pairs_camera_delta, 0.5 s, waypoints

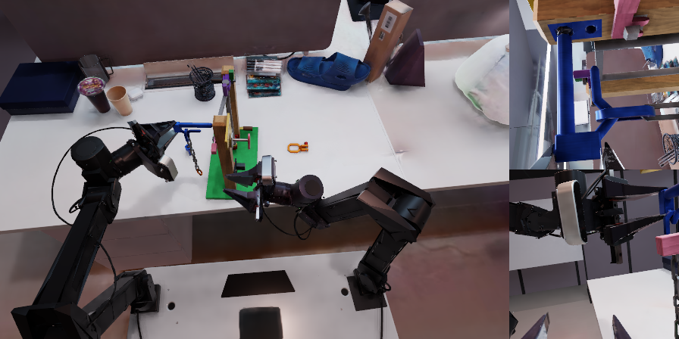R -61 35 721, -96 -20 -20, 3 -78 62, 37. L -195 -96 709, 73 -58 36, -2 51 86, 28. Camera 863, -2 -52 -85

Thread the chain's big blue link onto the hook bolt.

R: position x=+0 y=+0 z=+0 grip=+1 | L: position x=+16 y=+1 z=-1 rotation rx=+0.0 ry=+0.3 rz=+0.2 grip=-28
